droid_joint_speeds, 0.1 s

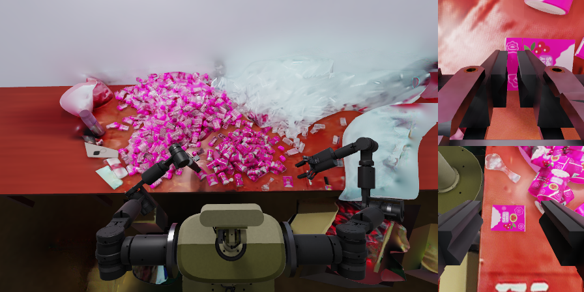R joints -57 42 87 -81 88 113 -78, 428 -382 124, 0 62 -79, 100 0 0, 54. L joints -128 -86 144 -91 -32 95 -10, 502 173 19, 17 -20 -96, -74 -67 1, 8. Camera -116 18 1269, 53 2 -85, 0 -100 -2

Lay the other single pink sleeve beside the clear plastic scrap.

[0.00, 0.00, 0.00, 0.00, 0.00, 0.00, 0.00, 0.27, 0.01, -0.01, 0.03, 0.00, 0.06, 0.00, -0.02, 1.00]
